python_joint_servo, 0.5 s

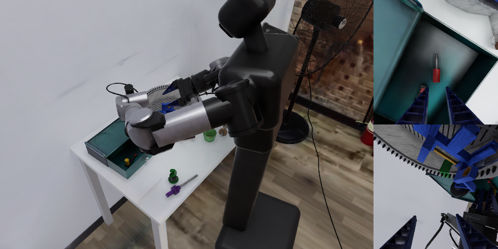R joints -29 -43 54 -139 7 69 114, 387 -26 209, 76 33 -56, -61 65 -45, 59. L joints -66 52 -68 -84 78 66 110, 421 159 73, 7 -18 -98, -93 -37 0, 28. Camera -151 858 1044, 31 -65 -70, -90 -44 1
right.servo_j([-0.503, -0.753, 0.946, -2.418, 0.130, 1.208, 1.995])
right.gripper.move(0.059)
left.servo_j([-1.155, 0.908, -1.190, -1.469, 1.358, 1.156, 1.922])
left.gripper.move(0.028)

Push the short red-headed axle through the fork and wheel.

left.servo_j([-1.136, 0.904, -1.195, -1.445, 1.360, 1.134, 1.983])
